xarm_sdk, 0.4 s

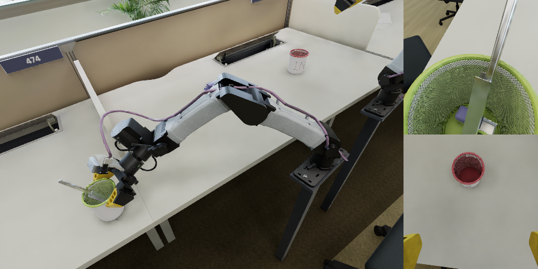R 282 -271 315, 47 1 -88, 2 -100 0, 94. L 325 807 83, -2 92 -39, 100 3 0, 88. Camera -149 774 612, 60 -41 -69, -63 -77 -9
right.set_servo_cartesian([282.5, -271.1, 314.6, -179.8, -28.0, 1.0])
right.set_gripper_position(843)
left.set_servo_cartesian([324.6, 806.9, 83.4, -179.9, -66.9, 91.4])
left.set_gripper_position(788)

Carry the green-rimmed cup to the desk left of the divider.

right.set_servo_cartesian([282.6, -271.1, 314.6, -179.8, -28.0, 1.0])
right.set_gripper_position(850)
left.set_servo_cartesian([323.6, 784.5, 81.7, -181.1, -67.7, 93.1])
left.set_gripper_position(850)
